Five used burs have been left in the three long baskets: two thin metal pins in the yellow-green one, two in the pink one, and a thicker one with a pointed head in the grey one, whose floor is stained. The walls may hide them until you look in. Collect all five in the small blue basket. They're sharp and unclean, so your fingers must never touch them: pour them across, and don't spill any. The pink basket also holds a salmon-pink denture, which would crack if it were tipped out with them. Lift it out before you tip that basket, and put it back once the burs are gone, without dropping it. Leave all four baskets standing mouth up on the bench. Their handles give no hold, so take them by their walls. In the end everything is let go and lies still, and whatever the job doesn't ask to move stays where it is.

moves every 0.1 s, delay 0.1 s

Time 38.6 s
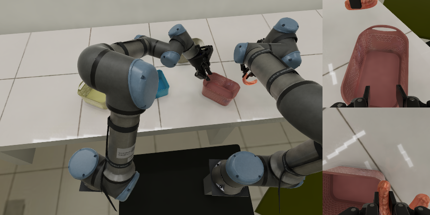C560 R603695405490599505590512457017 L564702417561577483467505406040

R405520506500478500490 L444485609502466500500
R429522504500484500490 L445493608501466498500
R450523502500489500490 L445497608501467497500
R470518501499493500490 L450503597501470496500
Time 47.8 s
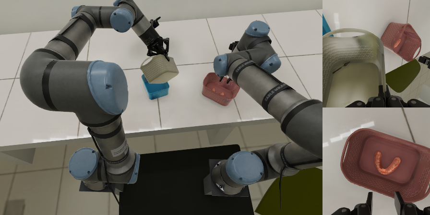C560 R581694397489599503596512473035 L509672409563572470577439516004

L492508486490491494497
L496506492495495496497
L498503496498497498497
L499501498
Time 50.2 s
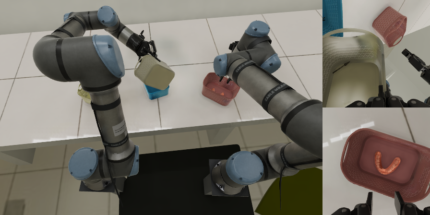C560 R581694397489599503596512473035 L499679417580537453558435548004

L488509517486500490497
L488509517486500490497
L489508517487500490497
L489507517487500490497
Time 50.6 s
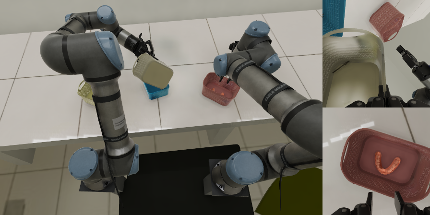C560 R581694397489599503596512473035 L496681421583523449553437557004

L489506516487500491497
L489506516487500491497
L490505514488500492497
L491505513489500492497
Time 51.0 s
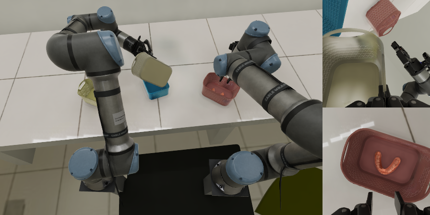C560 R581694397489599503596512473035 L494682425584512447548439563004

L493504509492500494497
L495503506494500496497
L497502503497500498497
L498501501
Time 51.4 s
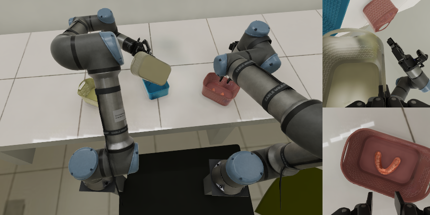C560 R581694397489599503596512473035 L492683427585504447545441567004

hold
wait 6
L501495501
L501490501501501501497
L507479505506505504497
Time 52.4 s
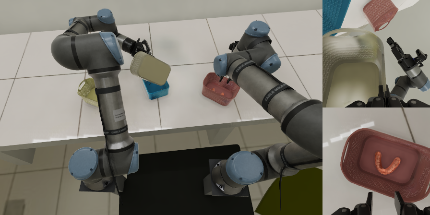C560 R581694397489599503596512473035 L492683428585503447545442568004

L513469509512509508497
L525466517524516514497
L534468524535522519497
L542476530545527521497
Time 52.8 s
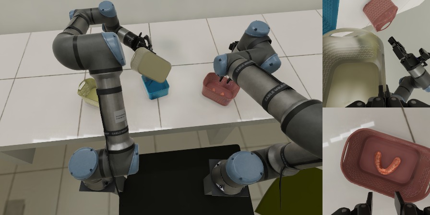C560 R581694397489599503596512473035 L496676430579516440555438556004

L547484535552531521497
L550493538556532519497
L552500540559533516497
L553506541560533511497
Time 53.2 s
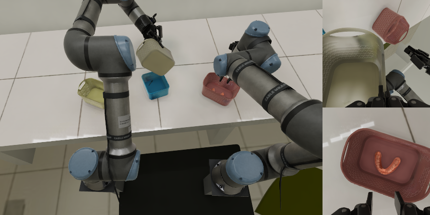C560 R581694397489599503596512473035 L507674438557554438574434510004

L553510542560533507497
L552515542559532503497
L551519540557532499497
L550524539555531495497
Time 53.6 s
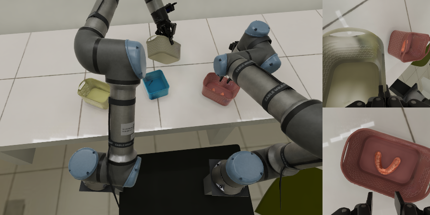C560 R581694397489599503596512473035 L519678448539583459573445459004

L549527537554530492497
L548532535552529489497
L547536534550529487497
L546543532548528484497
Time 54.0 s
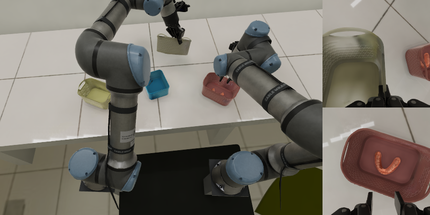C560 R581694397489599503596512473035 L531686457540591489554467423004

L546549530545527482497
L542560527541525481497
L539569524537523481497
L531573518528519484497
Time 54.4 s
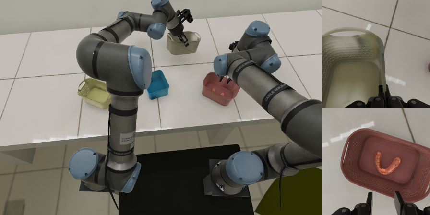C560 R581694397489599503596512473035 L540697464551585509534489407004

L523572512521514487497
L515559507514509491497
L509547503508506494497
L505532501504503497497
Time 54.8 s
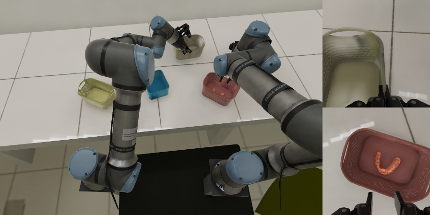C560 R581694397489599503596512473035 L546713468563576517521505402004

L502520500502502498497
L501512500501501499537
L501507499501500500537
L501504499500500500537
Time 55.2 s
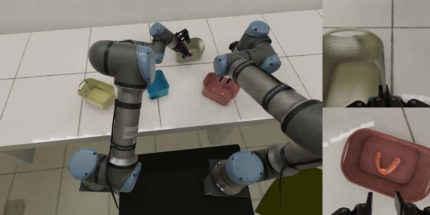C560 R581694397489599503596512473035 L547719468565574518520507402004

L501502499500500500537
L500501499500500500529
L501501499500500500514
hold
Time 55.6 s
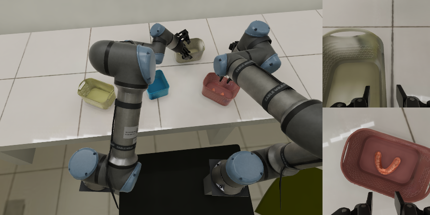C560 R581694397489599503596512473035 L547720468565574518520507402041

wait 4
L499494500
L499488500
L499472500
L499455499
L494435492
L489420485
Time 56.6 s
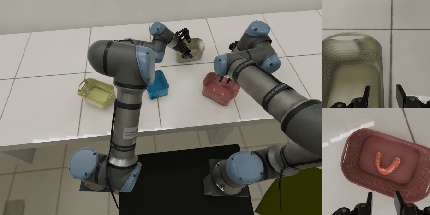C560 R581694397489599503596512473035 L547716467564574518520506402040

L485418480
L483422475
L485437478
L488451481
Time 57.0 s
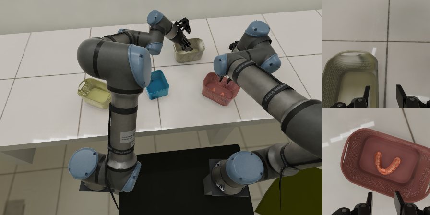C560 R581694397489599503596512473035 L544698463564574518520507402040

L491467487
L494479492
L497488496
L498493498
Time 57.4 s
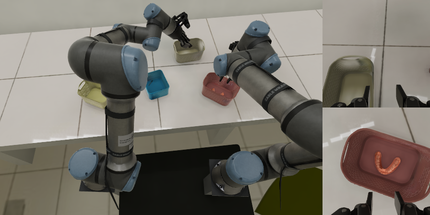C560 R581694397489599503596512473035 L542689460564574518520507402040

L499495499
L499496500
L500498500
hold
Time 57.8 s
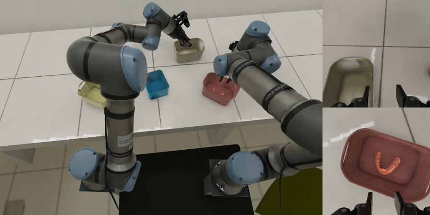C560 R581694397489599503596512473035 L542688459565574518520507402040

hold
hold
hold
hold
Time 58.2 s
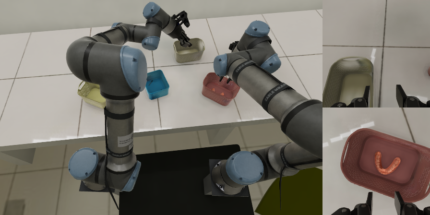C560 R581694397489599503596512473035 L542687459565574518520507402040

hold
hold
hold
hold
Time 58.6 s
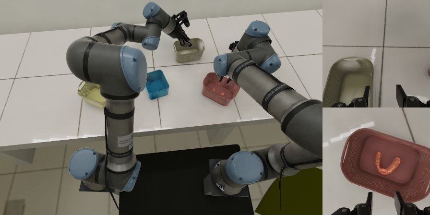C560 R581694397489599503596512473035 L542687459565574518520507402040

hold
hold
hold
hold
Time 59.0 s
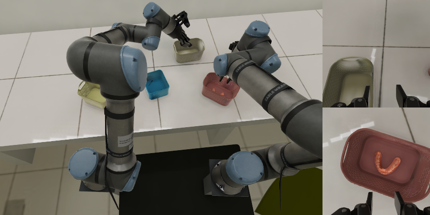C560 R581694397489599503596512473035 L542688459565574518520507402040

done
